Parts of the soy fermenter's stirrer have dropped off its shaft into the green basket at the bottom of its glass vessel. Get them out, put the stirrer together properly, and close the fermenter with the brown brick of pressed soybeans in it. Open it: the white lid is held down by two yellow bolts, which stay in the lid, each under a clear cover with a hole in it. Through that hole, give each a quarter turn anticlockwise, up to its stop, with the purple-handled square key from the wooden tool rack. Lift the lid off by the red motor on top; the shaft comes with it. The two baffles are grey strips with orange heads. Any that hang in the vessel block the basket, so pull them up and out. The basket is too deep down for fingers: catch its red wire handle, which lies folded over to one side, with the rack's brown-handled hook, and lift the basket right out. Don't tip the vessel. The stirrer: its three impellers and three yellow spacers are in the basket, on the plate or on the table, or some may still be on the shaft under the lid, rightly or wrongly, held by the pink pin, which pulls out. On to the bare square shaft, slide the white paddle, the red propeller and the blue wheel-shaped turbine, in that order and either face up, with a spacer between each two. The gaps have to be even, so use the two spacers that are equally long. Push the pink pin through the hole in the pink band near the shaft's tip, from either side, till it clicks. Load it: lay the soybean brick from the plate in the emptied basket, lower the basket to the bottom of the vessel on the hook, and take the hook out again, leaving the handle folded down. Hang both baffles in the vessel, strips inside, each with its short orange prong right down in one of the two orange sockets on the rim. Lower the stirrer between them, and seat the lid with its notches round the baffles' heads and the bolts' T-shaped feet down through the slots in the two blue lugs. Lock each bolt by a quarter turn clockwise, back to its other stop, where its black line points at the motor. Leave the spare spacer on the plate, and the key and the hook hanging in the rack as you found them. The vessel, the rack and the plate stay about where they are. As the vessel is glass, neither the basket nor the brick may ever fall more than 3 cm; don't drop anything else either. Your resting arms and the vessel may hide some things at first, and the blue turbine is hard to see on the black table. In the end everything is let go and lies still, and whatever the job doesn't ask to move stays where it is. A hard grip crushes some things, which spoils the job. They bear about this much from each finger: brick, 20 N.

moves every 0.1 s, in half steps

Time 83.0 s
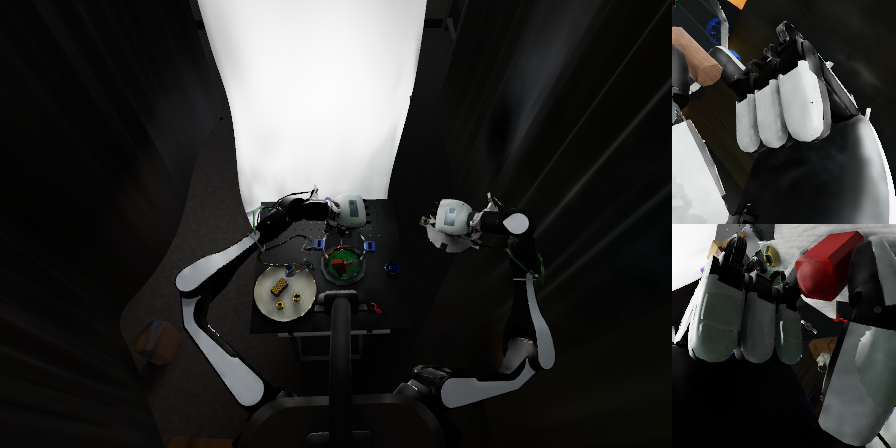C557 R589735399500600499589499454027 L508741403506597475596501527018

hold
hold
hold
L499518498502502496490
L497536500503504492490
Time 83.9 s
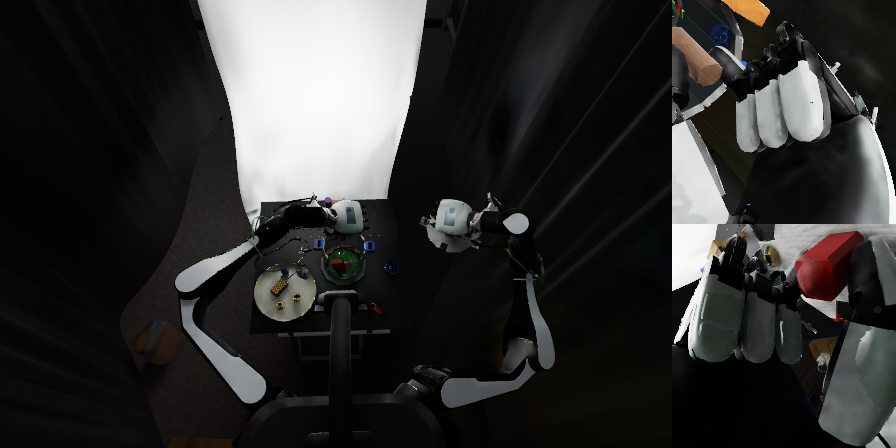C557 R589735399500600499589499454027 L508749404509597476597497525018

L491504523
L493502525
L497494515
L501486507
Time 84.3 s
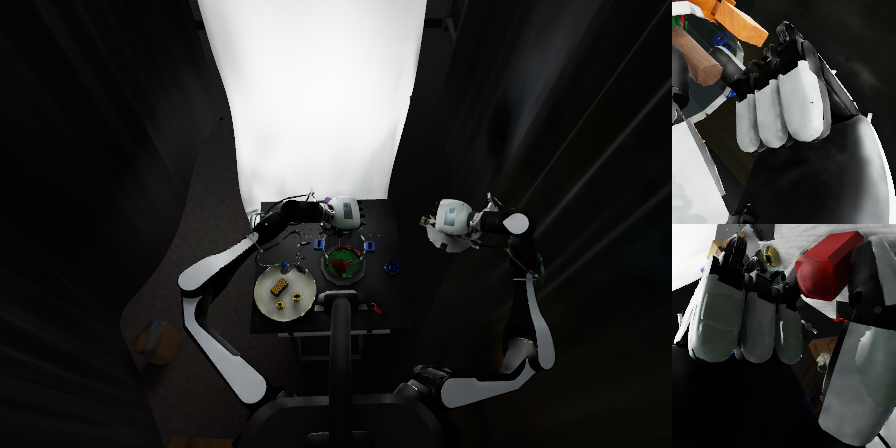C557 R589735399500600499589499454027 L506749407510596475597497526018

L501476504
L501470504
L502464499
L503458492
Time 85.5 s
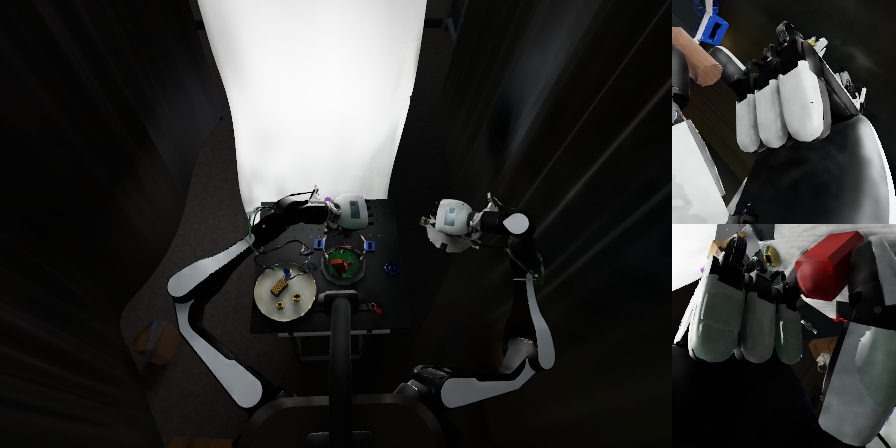C557 R589735399500600499589499454027 L510732397509597476597497526018

L500482500
L500494500
hold
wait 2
L498516501
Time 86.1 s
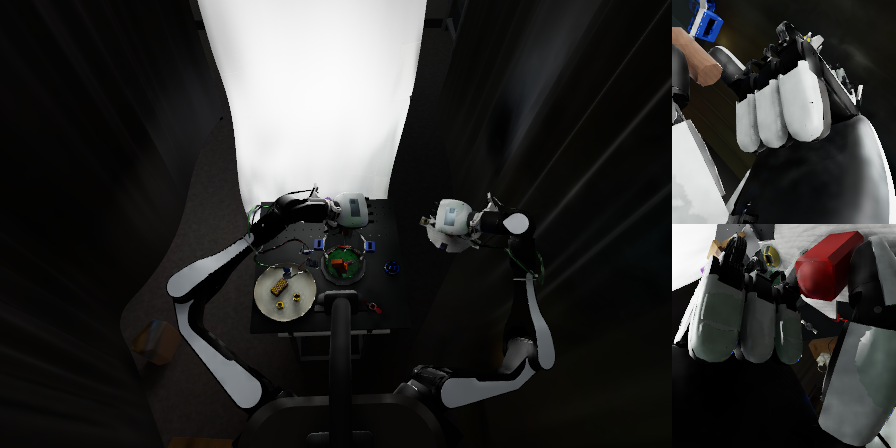C557 R589735399500600499589499454027 L510731398510597477597496525018

L498530504500498503490
L493530517
L490522528
L490518535
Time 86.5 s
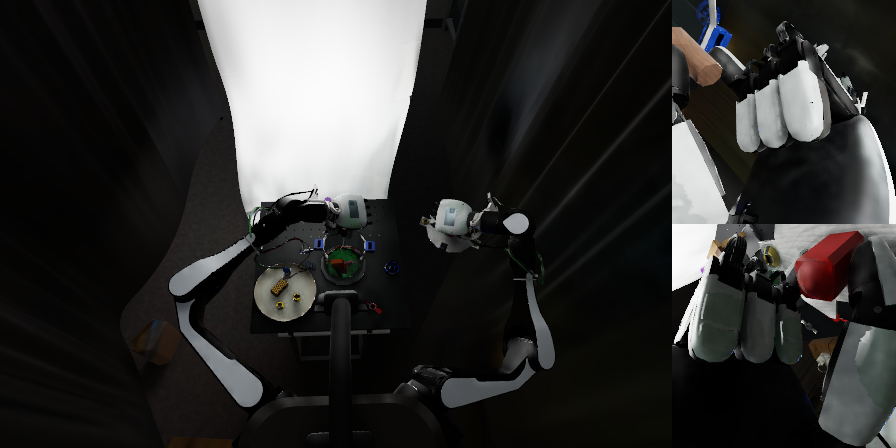C557 R589735399500600499589499454027 L509735400508597477597498525018

L489520536
L492528531
L495532525
L496536520
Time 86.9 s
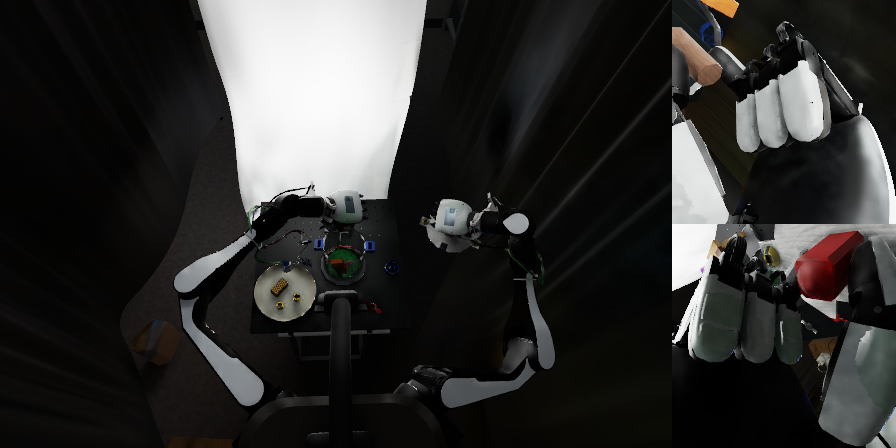C557 R589735399500600499589499454027 L507740407509597477596497526018

L495538515
L498536507
L500532503
L501528502
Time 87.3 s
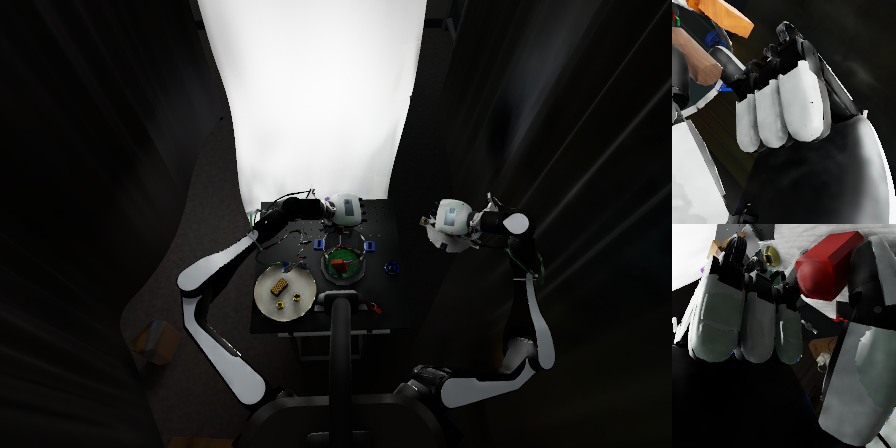C557 R589735399500600499589499454027 L507746408509597476597497526018

L498528501
L502518493
L503510482
L504500478
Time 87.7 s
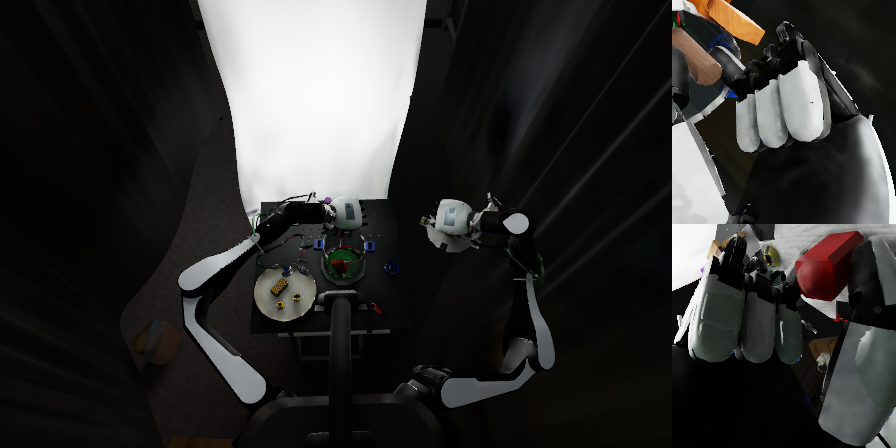C557 R589735399500600499589499454027 L508749406509597477596498527018

L506498474
L502480487
L499466496
L501452502
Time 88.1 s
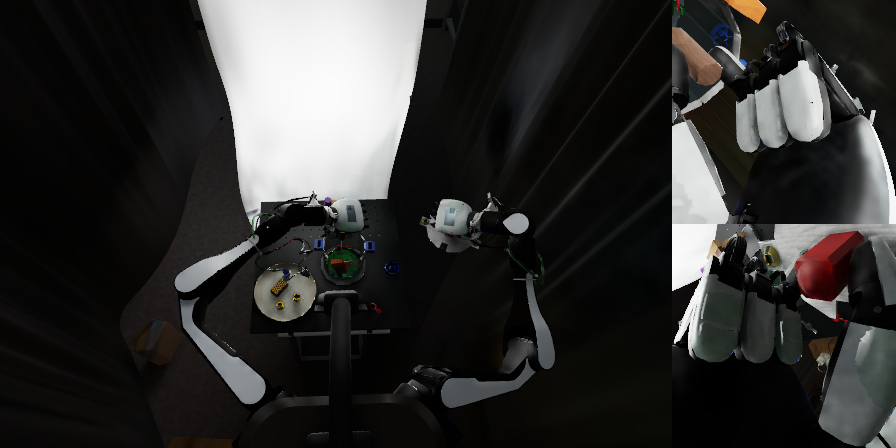C557 R589735399500600499589499454027 L508745403508597476596499527018

L501450502
L500470500
L502488499
L500498500
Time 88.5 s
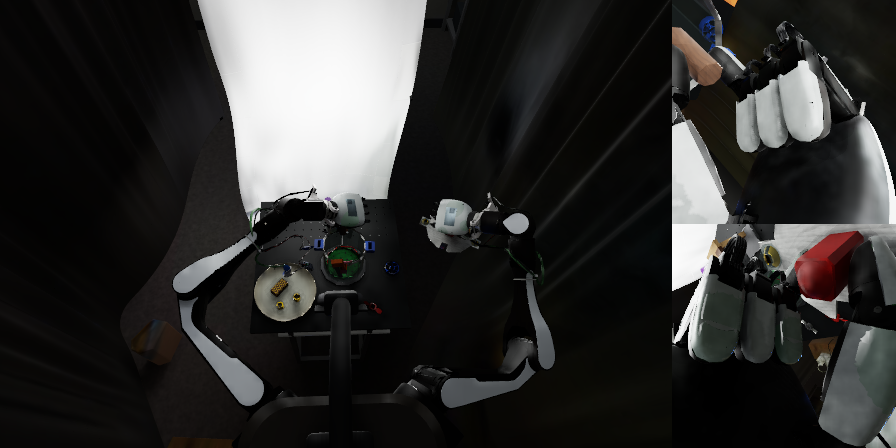C557 R589735399500600499589499454027 L508740404509597477596497527018

hold
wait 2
L498518501
L495538504503500497490
L494550502
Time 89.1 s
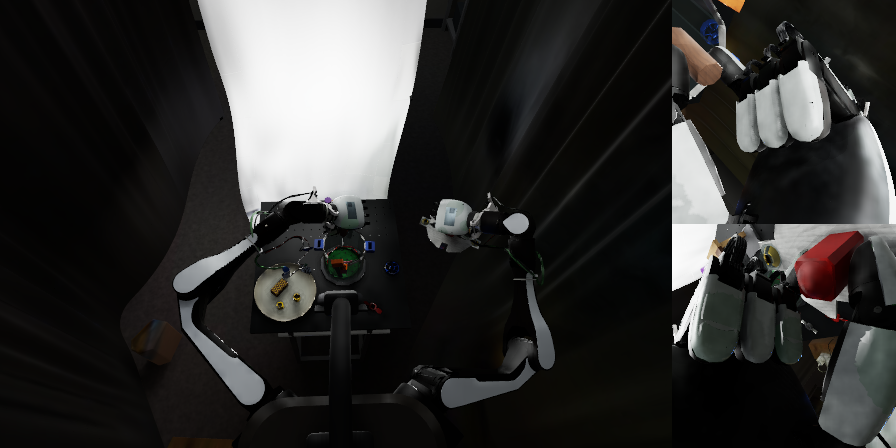C557 R589735399500600499589499454027 L508744404510597478597496525018

L491550502
L491530511
L490514519
L491506526
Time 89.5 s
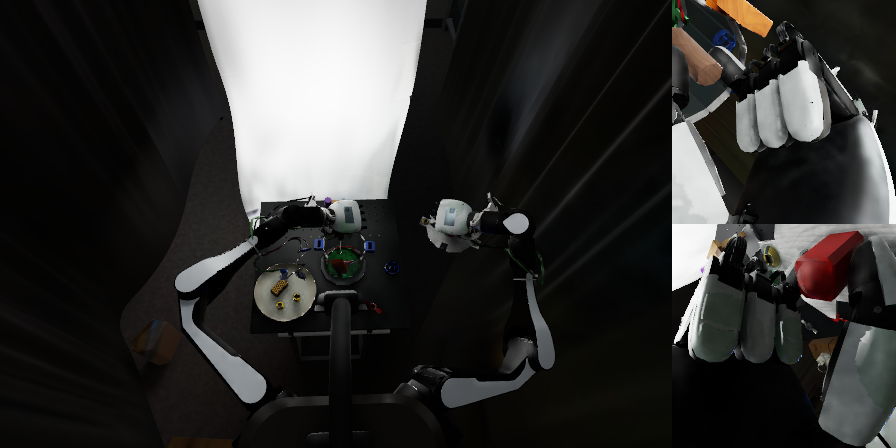C557 R589735399500600499589499454027 L506749406510597478597496526018

L492502528
L497492515
L499484508
L500474506
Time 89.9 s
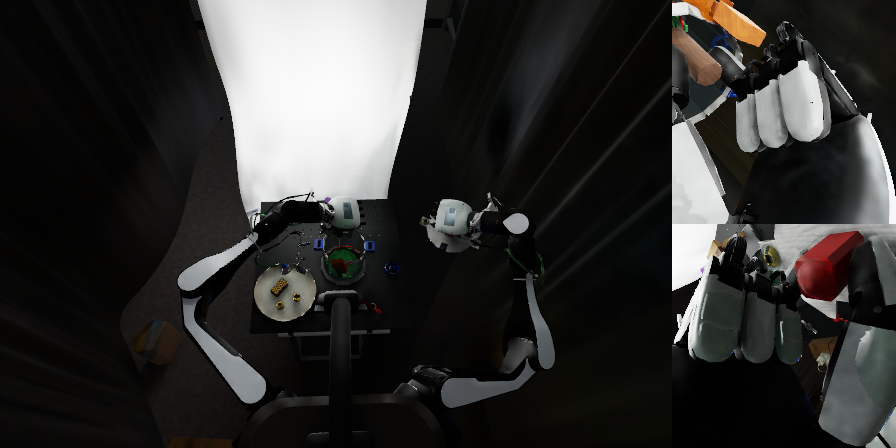C557 R589735399500600499589499454027 L506748407510597476597497526018

L501468504
L502462499
L503456495
L505456488
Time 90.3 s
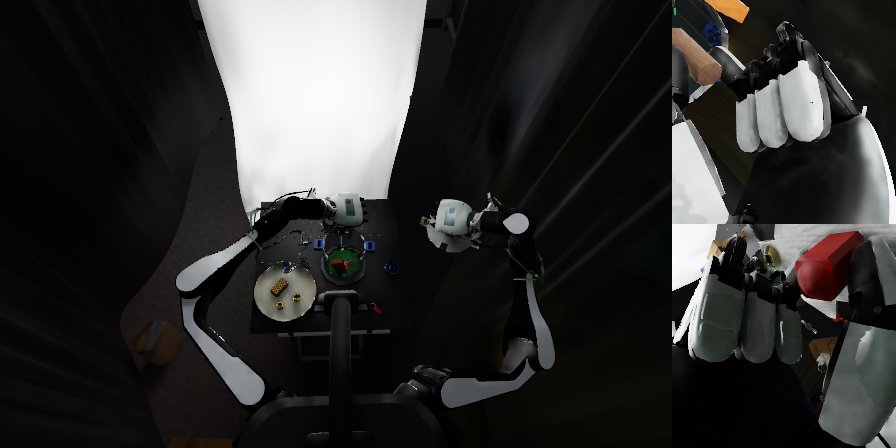C557 R589735399500600499589499454027 L507741406509597476597497526018

L506460482
L506468471
L510474462
L511478464
